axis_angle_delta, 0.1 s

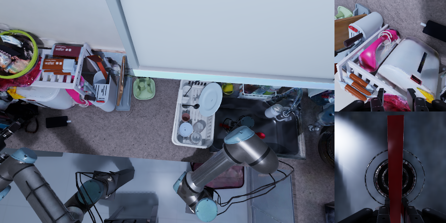R 521 -572 28, 4 -14 -99, 99 -12 6, 21. L 284 628 633, 78 1 -62, -37 81 -46, 41. Camera 231 -67 1472, 23 3 -97, 14 -99 0

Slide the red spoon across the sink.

right position: -2.2 -0.2 -0.2; rotation: -0.06 0.14 -0.99 2.5; gripper: 0.0
left position: 0.0 0.0 0.0; rotation: 0.15 -0.98 -0.13 0.1; gripper: 4.1
